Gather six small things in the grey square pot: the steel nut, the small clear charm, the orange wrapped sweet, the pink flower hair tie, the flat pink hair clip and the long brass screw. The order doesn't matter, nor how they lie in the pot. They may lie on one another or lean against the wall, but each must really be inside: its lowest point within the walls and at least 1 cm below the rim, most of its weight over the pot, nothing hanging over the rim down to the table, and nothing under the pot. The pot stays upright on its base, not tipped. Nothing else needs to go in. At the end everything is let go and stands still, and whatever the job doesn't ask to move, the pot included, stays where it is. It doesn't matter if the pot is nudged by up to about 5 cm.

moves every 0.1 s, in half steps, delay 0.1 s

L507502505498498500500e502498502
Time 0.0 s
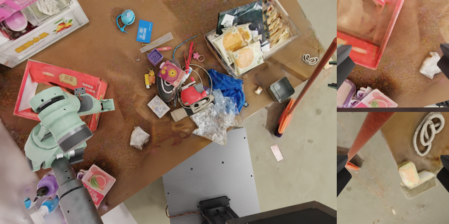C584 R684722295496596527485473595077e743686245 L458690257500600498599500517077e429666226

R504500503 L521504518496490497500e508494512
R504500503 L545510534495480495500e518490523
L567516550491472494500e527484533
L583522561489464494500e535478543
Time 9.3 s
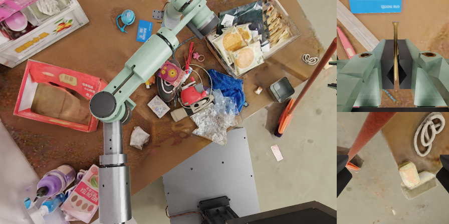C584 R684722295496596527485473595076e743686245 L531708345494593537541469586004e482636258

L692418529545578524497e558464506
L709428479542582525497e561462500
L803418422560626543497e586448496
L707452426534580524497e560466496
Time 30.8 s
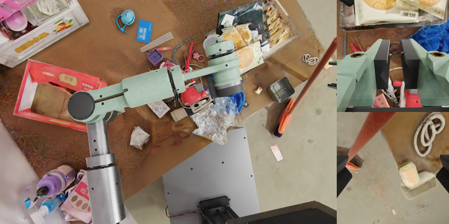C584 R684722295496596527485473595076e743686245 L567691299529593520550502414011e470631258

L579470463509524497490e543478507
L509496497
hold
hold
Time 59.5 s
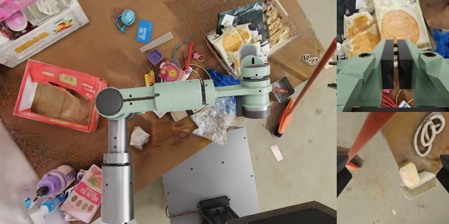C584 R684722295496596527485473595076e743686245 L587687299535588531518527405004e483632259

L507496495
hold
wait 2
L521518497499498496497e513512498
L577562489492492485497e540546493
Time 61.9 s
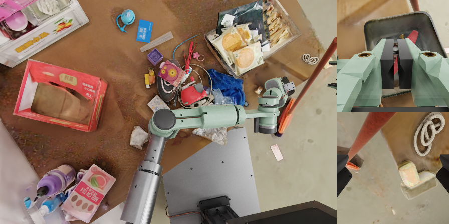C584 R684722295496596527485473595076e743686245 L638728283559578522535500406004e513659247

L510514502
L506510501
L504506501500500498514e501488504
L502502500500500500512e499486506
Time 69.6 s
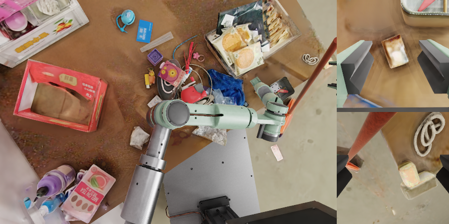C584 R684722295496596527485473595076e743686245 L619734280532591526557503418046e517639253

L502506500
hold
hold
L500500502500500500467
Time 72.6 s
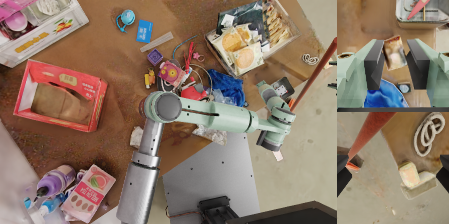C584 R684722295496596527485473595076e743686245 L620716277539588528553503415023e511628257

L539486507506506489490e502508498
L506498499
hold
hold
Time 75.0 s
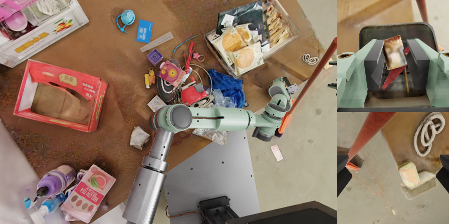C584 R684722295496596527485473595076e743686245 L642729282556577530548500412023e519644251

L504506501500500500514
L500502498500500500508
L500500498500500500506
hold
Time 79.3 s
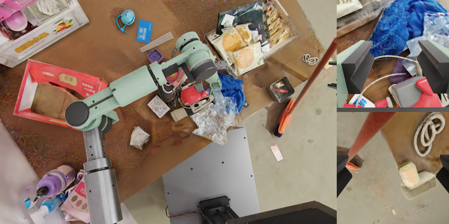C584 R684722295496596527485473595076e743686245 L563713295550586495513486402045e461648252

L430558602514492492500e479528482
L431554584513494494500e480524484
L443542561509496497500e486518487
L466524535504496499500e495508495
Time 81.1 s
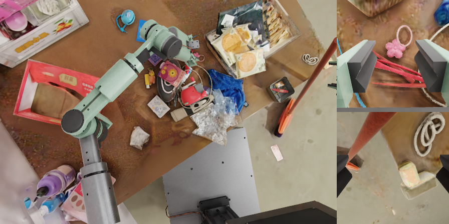C584 R684722295496596527485473595076e743686245 L550728315554584506514499401040e457655248

L504504501
L504506501
L504504501
L502504500
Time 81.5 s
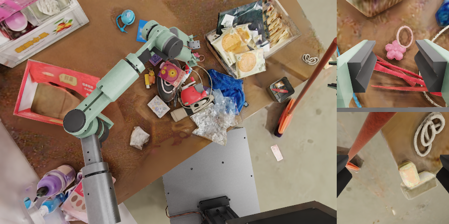C584 R684722295496596527485473595076e743686245 L550729315554584506514499401040e458656248

L502504500
L502504500
L502504500
L504504499
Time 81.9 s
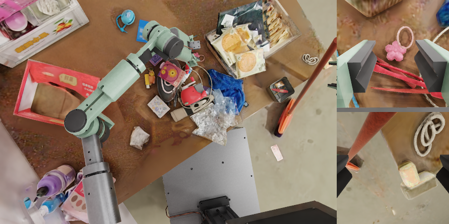C584 R684722295496596527485473595076e743686245 L551730315554584506514499401040e459656248

L504504499
L502504500
L502504500
L504504501
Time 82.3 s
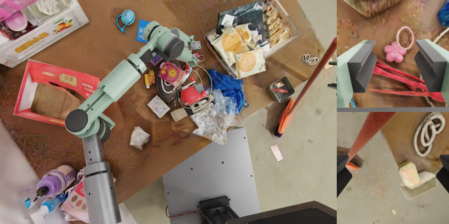C584 R684722295496596527485473595076e743686245 L551730315554584506514499401040e459656248

L504504501
L502504500
hold
hold
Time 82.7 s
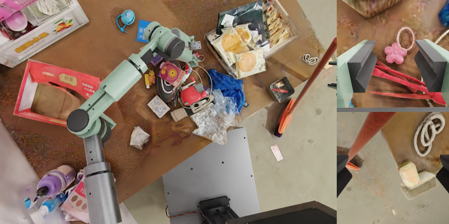C584 R684722295496596527485473595076e743686245 L552731315554584506514499401040e460657248

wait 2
L504506501498494498500
L508512501494490497500
L508514499496494499500
L510512502
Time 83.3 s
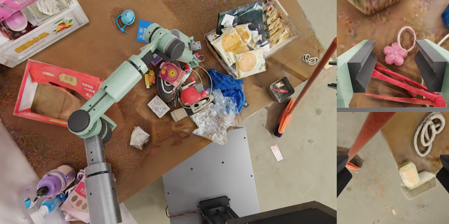C584 R684722295496596527485473595076e743686245 L553733315555584507518496402040e461658248

L508512501
L506510499
L504506499
L504506501
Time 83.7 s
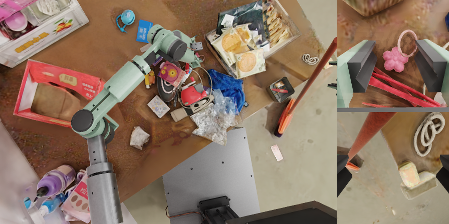C584 R684722295496596527485473595076e743686245 L554735315555584507518496402040e462659248

hold
hold
L500500500500500500467
L500500500500500500467
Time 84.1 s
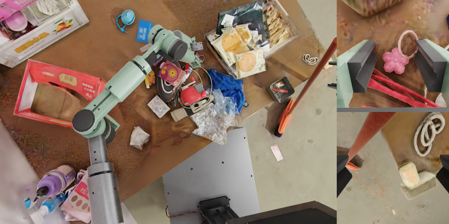C584 R684722295496596527485473595076e743686245 L555736315555584507518496402029e463659248

L500500500500500500478
L498500500500500500487
L500500500500500500487
L500500500500500500487
L492490499
L486480498
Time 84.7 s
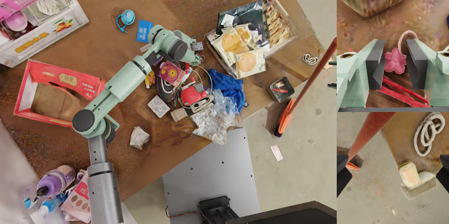C584 R684722295496596527485473595076e743686245 L554735315555583507518496402021e462659248

L490486500
L490486500
L488478498
L490486498
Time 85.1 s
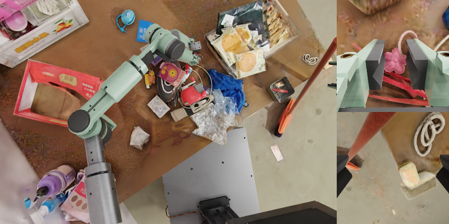C584 R684722295496596527485473595076e743686245 L552732315554584507518496402021e459657247

L490486498
L486480498
L492486501
L492484499
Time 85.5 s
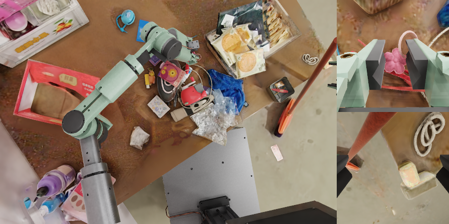C584 R684722295496596527485473595076e743686245 L549729315554584507518497402021e457656247

L487478496
L490486500
L492486501
L486480498
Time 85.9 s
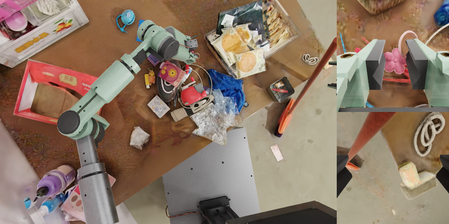C584 R684722295496596527485473595076e743686245 L547725314554584507518496402021e455654247

L490484498
L496496499
hold
hold
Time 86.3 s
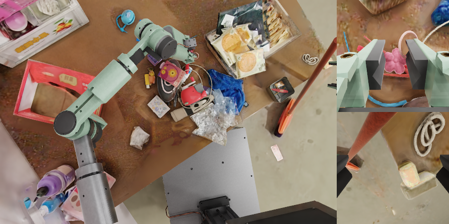C584 R684722295496596527485473595076e743686245 L546723314554584507518497402021e454651248

hold
L527480482498506500490e507488507
L586434434496518499490e522460524
L636394371496534501490e538426539
L637386316493544507490e551402543
L592412297491542517490e552396537
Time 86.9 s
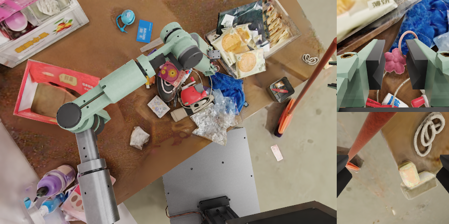C584 R684722295496596527485473595076e743686245 L570705288553585491497491400021e460640253

L543444317492536521490e548406526
L511470386497522516490e532436516
L501488458501510506490e513474506
L501498494
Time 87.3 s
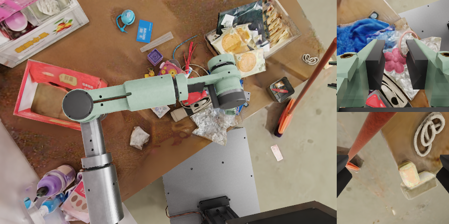C584 R684722295496596527485473595076e743686245 L575696261541589480480487403021e467626258

hold
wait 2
L515508507500496500490e514502502
L561528521500488498490e545506508
L615552538501480494490e587512511
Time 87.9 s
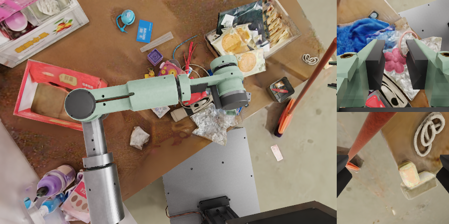C584 R684722295496596527485473595076e743686245 L581700264542589481484487402021e474627258

L654572549506476491490e616518508
L670580549510474490490e634520501
L671574541512478488490e637520491
L657560533515484486490e625518483
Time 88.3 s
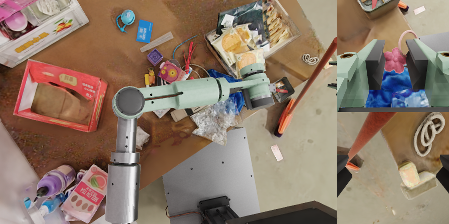C584 R684722295496596527485473595076e743686245 L616716275551586496503493400021e497630259

L623542519514490488490e599516480
L574520507510496491490e559510486
L531506499e523504494
L506500501
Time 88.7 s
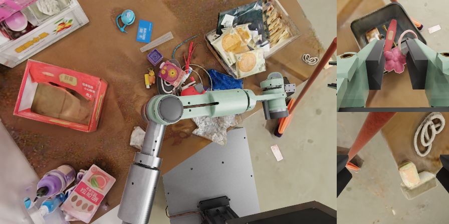C584 R684722295496596527485473595076e743686245 L633721277556583504508499400021e512633256

hold
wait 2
L508508501
L516514503500498502490
L518514503
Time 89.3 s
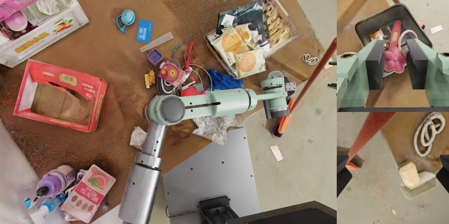C584 R684722295496596527485473595076e743686245 L635722278556583505508500400021e514633255

L518514501
L510510500
L508510499
L510512504
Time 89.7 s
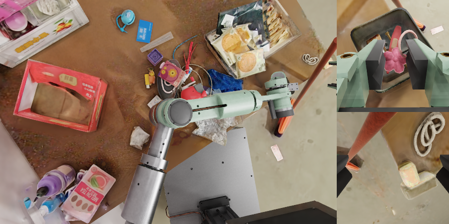C584 R684722295496596527485473595076e743686245 L637725279556583505509500400021e518635254

L508510499
L502510498
L500512500
L500506500500500500514
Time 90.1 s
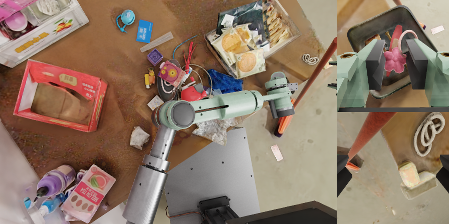C584 R684722295496596527485473595076e743686245 L638727279555583505509500400021e520637253

L500502498500500500514
L500500500500500500512
hold
hold
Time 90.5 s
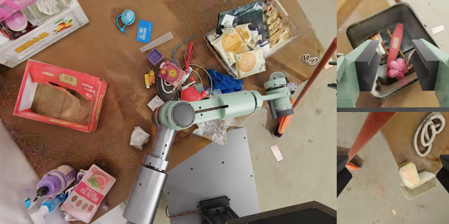C584 R684722295496596527485473595076e743686245 L638727279555583505509500400032e520637253

hold
hold
L496492499
L492484499
L490482500
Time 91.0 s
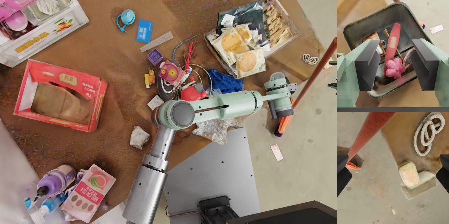C584 R684722295496596527485473595076e743686245 L638727278556583504509500400032e519637253

L488480500
L488480500
L489480502
L494488501e495480505
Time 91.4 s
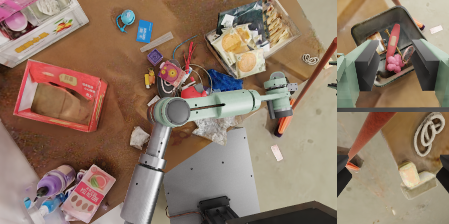C584 R684722295496596527485473595076e743686245 L635722278556583504509500400032e516633255

Le500486502
hold
hold
hold
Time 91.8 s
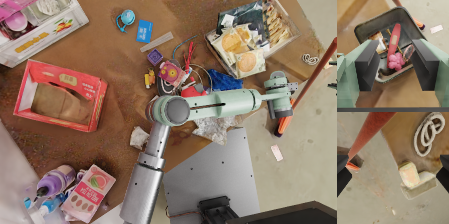C584 R684722295496596527485473595076e743686245 L635721278555583505508500400032e515627256

L499454494504506501500e491466507
L490372478510516502500e477398514
L486358473512518502500e474384510
L494424487508510501500e487438502
L498486502
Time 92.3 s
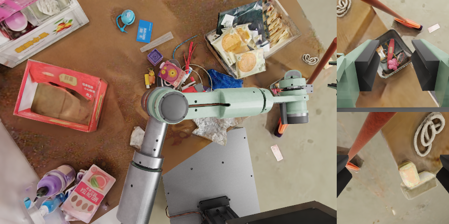C584 R684722295496596527485473595076e743686245 L633699275555583505499506400032e512615257

hold
hold
hold
hold
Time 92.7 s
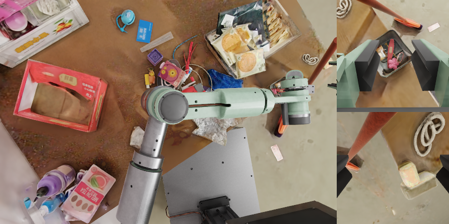C584 R684722295496596527485473595076e743686245 L633699274555583505499506400032e512614257

hold
hold
hold
hold
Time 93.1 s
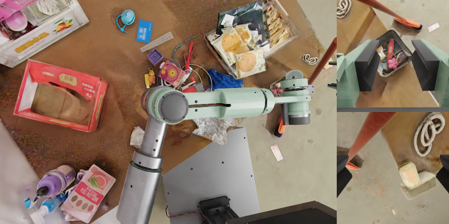C584 R684722295496596527485473595076e743686245 L633699274555583505499506400032e512614257

hold
hold
hold
hold
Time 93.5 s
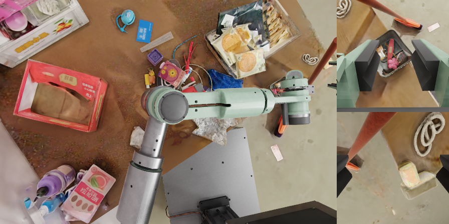C584 R684722295496596527485473595076e743686245 L633699274555583505499506400032e512614257

hold
hold
hold
hold
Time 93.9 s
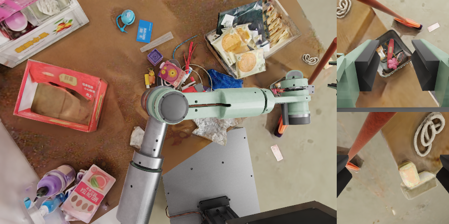C584 R684722295496596527485473595076e743686245 L633699274555583505499506400032e512614257

done
